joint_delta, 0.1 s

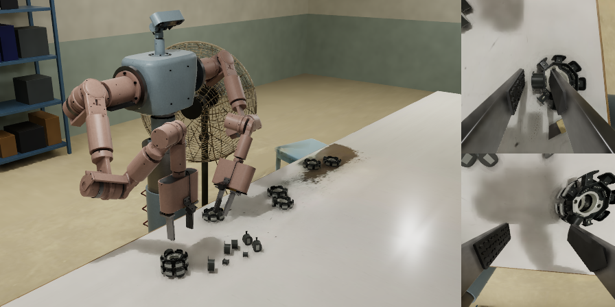R joints -53 65 89 -103 30 138 9, 428 -420 91, 1 -2 -100, 0 -100 2, 82. L joints -128 -114 155 -68 -38 73 22, 394 -153 39, -3 -55 -84, -100 6 0, 34. Camera 1332 -1479 851, -53 78 -34, 83 56 0

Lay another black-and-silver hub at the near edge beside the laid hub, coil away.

R496501501495501500502500 L492499497490497513493500
